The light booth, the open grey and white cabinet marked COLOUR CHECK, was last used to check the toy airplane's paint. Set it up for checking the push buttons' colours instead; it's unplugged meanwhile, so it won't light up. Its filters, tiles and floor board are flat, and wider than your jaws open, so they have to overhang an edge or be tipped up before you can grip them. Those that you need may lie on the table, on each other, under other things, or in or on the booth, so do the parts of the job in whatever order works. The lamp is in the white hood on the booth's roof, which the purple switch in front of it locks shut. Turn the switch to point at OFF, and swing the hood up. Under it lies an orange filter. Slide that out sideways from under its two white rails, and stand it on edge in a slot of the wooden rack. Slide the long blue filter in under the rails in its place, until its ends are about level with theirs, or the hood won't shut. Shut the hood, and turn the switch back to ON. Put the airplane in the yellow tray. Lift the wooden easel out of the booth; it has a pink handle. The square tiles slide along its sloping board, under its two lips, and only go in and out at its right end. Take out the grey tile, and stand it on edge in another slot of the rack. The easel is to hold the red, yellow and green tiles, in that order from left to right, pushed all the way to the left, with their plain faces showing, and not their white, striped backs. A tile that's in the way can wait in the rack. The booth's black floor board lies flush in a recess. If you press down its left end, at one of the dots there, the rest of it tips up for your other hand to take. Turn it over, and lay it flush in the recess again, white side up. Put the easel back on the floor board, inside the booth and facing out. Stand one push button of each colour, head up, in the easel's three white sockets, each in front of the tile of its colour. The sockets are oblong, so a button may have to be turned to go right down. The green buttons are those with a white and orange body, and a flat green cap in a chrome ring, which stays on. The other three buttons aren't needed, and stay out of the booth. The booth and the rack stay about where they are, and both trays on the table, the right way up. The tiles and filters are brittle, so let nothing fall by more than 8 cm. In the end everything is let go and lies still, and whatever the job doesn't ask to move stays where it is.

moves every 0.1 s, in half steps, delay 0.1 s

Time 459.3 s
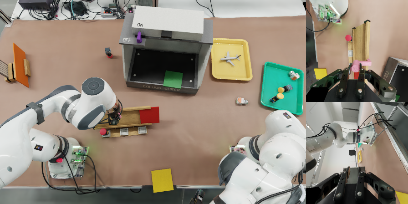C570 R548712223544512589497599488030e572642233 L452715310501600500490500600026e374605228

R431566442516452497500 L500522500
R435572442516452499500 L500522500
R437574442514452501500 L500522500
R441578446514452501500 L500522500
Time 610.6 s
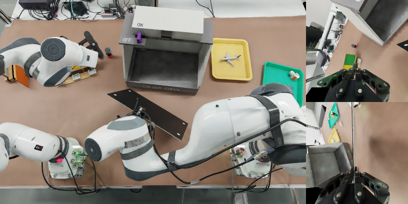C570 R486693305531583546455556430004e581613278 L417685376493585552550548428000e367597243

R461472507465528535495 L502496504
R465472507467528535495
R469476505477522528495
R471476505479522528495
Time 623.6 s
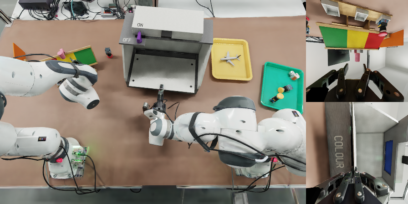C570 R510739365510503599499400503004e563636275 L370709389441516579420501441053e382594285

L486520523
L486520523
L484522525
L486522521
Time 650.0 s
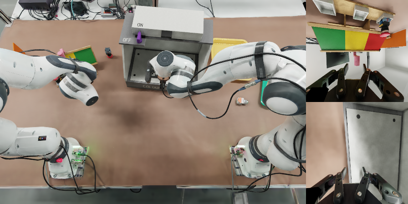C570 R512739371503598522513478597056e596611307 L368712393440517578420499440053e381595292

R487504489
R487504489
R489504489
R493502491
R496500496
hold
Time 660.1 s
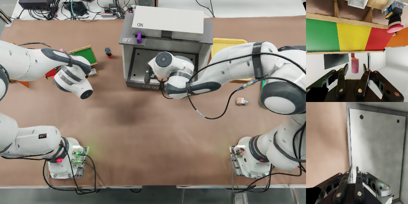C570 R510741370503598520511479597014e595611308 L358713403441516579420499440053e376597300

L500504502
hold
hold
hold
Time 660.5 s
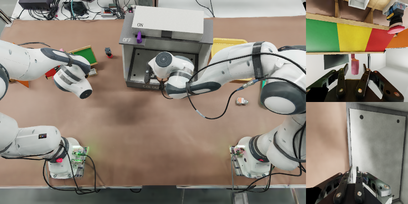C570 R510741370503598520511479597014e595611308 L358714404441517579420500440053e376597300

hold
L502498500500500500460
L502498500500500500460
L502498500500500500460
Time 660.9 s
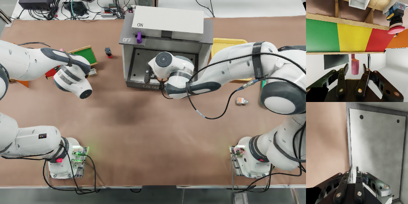C570 R510741370503598520511479597014e595611308 L358714404441517579420500440032e376597300

L502498498500500500463
L500498498500500500472
L500498498500500500472
L500498498500500500472
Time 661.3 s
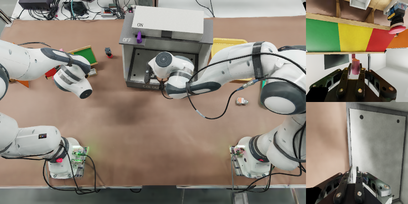C570 R510741370503598520511479597014e596611307 L358714404441517579420500440028e376597299

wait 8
R499480492 L500480498
R499458484 L500462498
R495442461 L505440490
R493430441 L511420485
R495428423 L527420462504494504490
R498432415 L539424443505490507490
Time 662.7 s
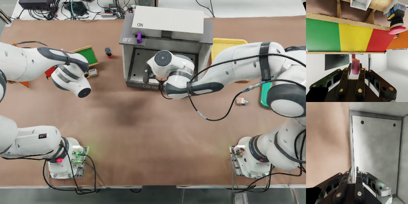C570 R509732365502598520511480597014e598608303 L360712403442522579420502440028e377596294

R513434419500510504500 L554432431507490511490
R529436424497518506500 L561442427507492511490
R555440445495532510500 L557444425507492513490
R576444463493540513500 L549444426509490515490
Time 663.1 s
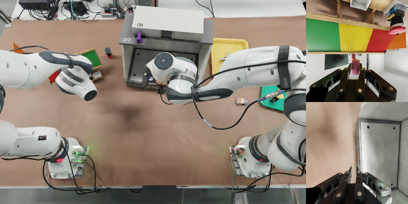C570 R510723354501598517516483597014e605602296 L370711393440524576422502437028e381594287

R588450478491544515507 L545442428509490515490
R597452489491546515507 L544442430509492515490
R599454497493548515510 L545442428509492513490
R597456499493546515500 L545442428509494513490
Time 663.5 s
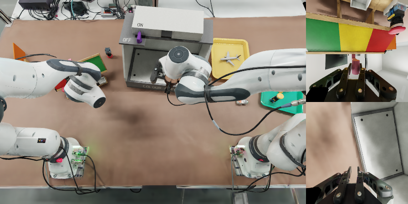C570 R524715352498599510540492591023e616596287 L380711381437524574424502434028e384594281

R594458500493546515505 L543442426509494515490
R592458500493544515500 L543442426509494515490
R592458502493544513505 L536444433509494515490
R592460502493544513500 L531446441509496515490
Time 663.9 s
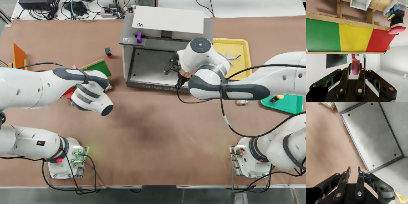C570 R538710352492600505558500582028e626593280 L389710370436524573425502433028e386594278

R588462502493542511506 L515446463507496515490
R580466501493538509500 L502448480507496513490
R566470500495532508500 L491448491507496513490
R542478500497524506500 L486448495507494513490
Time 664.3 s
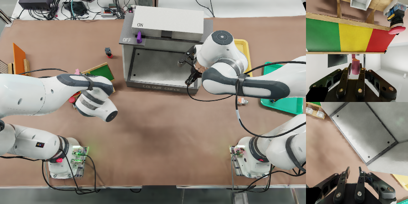C570 R548706353489599503569506572032e633592274 L391710367436523573425502434028e387594276

R534482499497520506500 L486448495507494513490
R528486499498518504500 L486448495507494513490
R528486500498518504500 L492454497507498511490
R526486502498516504500 L500466500505500507490
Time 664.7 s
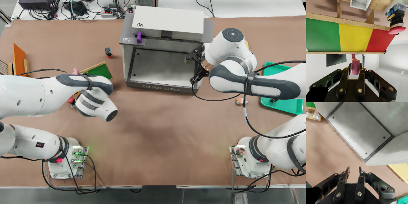C570 R553705353487599502574509567032e636592271 L389705366433519572427500432028e386593274

R524484502498516504500e512502475 L502480498
R524484502498516504500e510502475 L500494498
R524484504498514502500 L498504498
R522484502500512502500 L498508498
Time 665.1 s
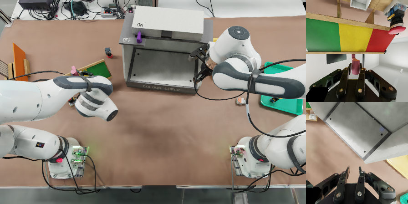C570 R557704354486599500578511562032e638592269 L390703366433517572427500432028e386593271

R514486501500508502500 L498508500
R506488499502506502500 L500508500
R504490498 L502506502
R502492498 L504506502
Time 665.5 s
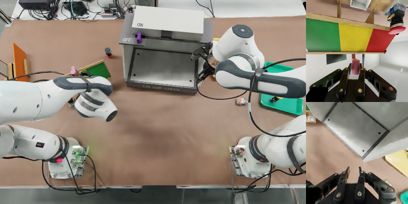C570 R558704354485599500579512561032e638592268 L389703366433517572427500432028e386593271

R502492500 L504506502
R500492500 L504506502
R500492500 L504506502
R500494500 L504506502
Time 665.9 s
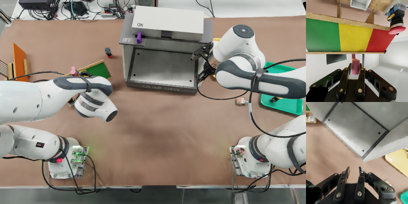C570 R558703354485599501579512560032e639593267 L389703366433517572427500432028e386593271

L502506502
L502504502
L502504502
L502502504
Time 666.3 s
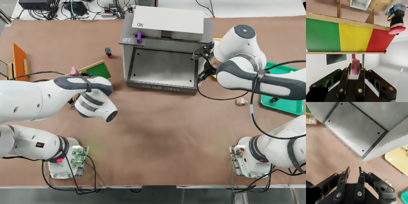C570 R558702353485599501580512559032e639593266 L389704366433517572427499432028e386593272

L502500504
L502498504
L500498504
hold
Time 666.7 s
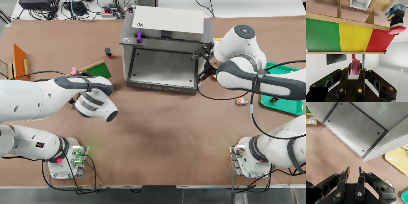C570 R558702353485599501580512559032e639593266 L390704366433518572427500432028e386593272

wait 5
R524506500496512500500 L520500480
R549512496492522501500 L538500459498504500490
R575516493488532501506 L556502437498506498490
R590516486486538503506 L563502419498506496490
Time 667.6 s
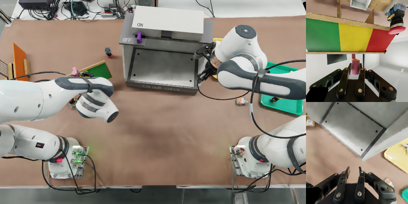C570 R563704354485599500584513552033e640593265 L393704363434518573426500433028e386593271

R596512482484542505507 L566498416498506498490
R598508477483542507500 L564494415500506498490
R596504476481544506500 L563490421500508500490
R596504476481546506500 L565490425500510500490
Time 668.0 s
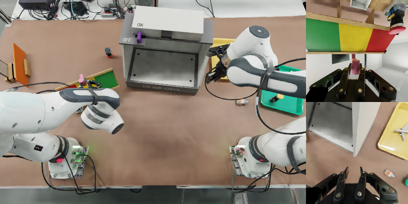C570 R577708354484599496594517531040e642593261 L404704352439519577422500438028e387594268

R594502478479548506505 L570490432500512500490
R592502480479548508505 L574490438498514500490
R588502482479548510507 L581488449498516500490
R586502484479548510500 L584488459496516500490
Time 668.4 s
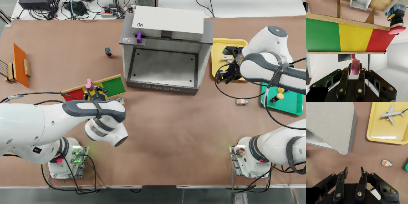C570 R593710353479597492598521501046e645595257 L418702344448518584415502447028e388594266

R582502485479548510505 L585486469496514502490
R578502485479550510500 L588484478496514504490
R575504487479550510505 L591484488496514504490
R573504486479550510500 L597484497496516504490
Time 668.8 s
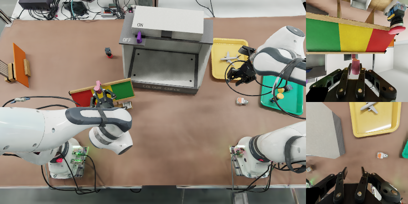C570 R605711353474596489595523477050e645595255 L429700341454518587412503453028e389594268

R571506488479548512505 L600484503495518506490
R569508488479548512500 L600482505495516506490
R567512490479548512505 L602482505495516506490
R565516490477550510500 L602482503495514506490
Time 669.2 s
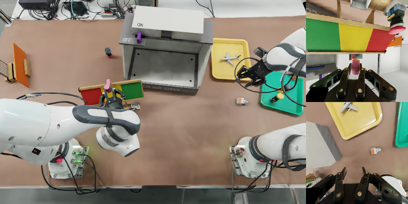C570 R618713353466593489583524449056e644595254 L444696343462518591408503461028e393595275

R563522492477550510505 L604484503495514506490
R563526494477550510500 L604484501495514506490
R565532494475548512500 L606486501496514504490
R565538494475548512500 L604486501496514504490
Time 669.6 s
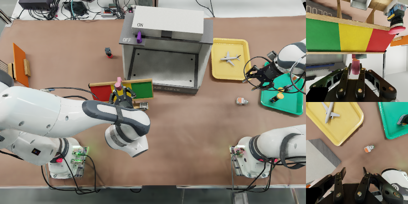C570 R627716352460591490568522430059e644595255 L456694344467518593406503466028e397597282

R565542494475548512500 L604486503496512504490
R563544494475550510500 L604486503497512506490
R563546494477550510500 L606486505497512506490
R563548496479550508500 L606486503495512506490
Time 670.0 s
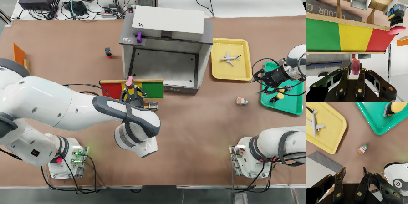C570 R636722350453588492547517413059e644594260 L471691345473518595404503472028e403600289

R561550495479550508500 L606488503495510506490
R559554493479550508500e500494568 L606486505495510506490
R557556489479550508500 L606484507497512506490
R555558487479550506500 L608486510497512506490
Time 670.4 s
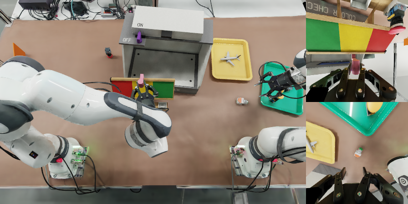C570 R645728349448585497522510403059e644593266 L485689347478518596403502477028e409605295

R552560485481550506500 L603488521498512504490
R548560484483550507500 L598488531498510504490
R523570486486540505500 L586492550496508504490
R501578490488528505500 L577494563495506506490
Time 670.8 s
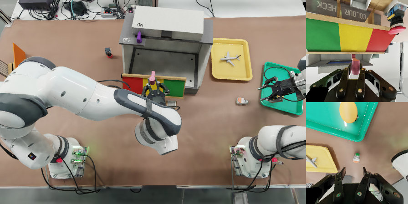C570 R651736347445583505496503400059e645593274 L498688351482518597402503482028e414610299

R480578494492516503500 L563498576495506506490
R472576498494504499500 L557502583496506504490
R480556500 L551504585496506504490
R490538501498494498500 L548504587496506504490
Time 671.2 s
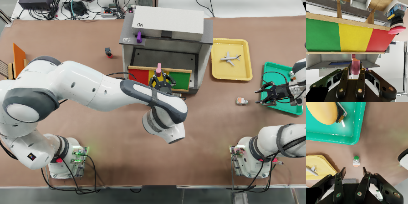C570 R647745346444583506488499401059e645593283 L505688365482517597402502481028e417614304

R498520502 L546502586494506503490
R503510506 L544502588494506503490
R503506508 L538502590494506503490
R503506508 L534502591494506503490
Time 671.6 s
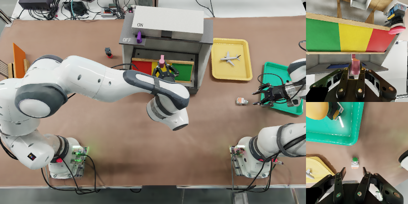C570 R647747346444583506489499401059e645594286 L508688379481517597402502481028e419618307

R503506506 L532504591496508504490
R504506504 L530504591496508504490
R504506502 L530504589496508502490
R504504500 L532504589494506501490
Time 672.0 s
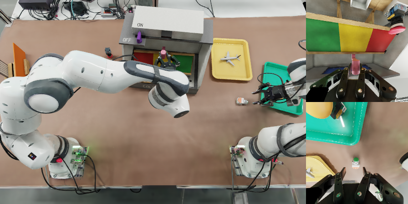C570 R647747346444583506490500401059e645594287 L509689391482517597402501481028e419621311

R504502500 L532504589494506501490
L533502585494508503490
L530502565494508501490
L529502557496508502490
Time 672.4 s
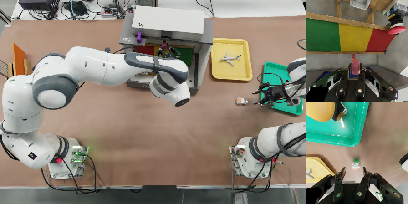C570 R648748346445583505490500400059e645594288 L511689403481518597402501481028e420624314

R496496500 L528502547496508502490
R496498500 L528500543496508502490
R496498500 L529500539496508504490
R496498500 L527500535496508504490
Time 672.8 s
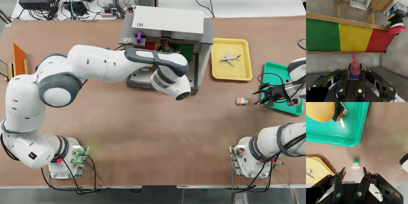C570 R648748347445583505490500401059e645594288 L511690409481518597402501480028e421627316

R498498500 L525502530496508502490
R498498500 L524506526496508502490
R498498498 L524508524496510502490
R498498498 L524508522496510502490
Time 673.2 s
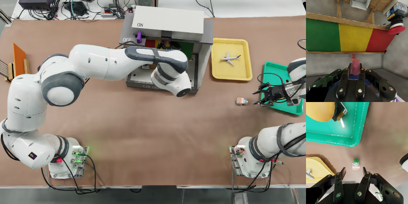C570 R648748347445583505490500401059e645594288 L512690412481518596402501480028e421628318

R498498498 L524508520496510502490
R498498498 L523504516496508502490
R498498498 L523502512498508502490
R498498498 L521498510498508502490
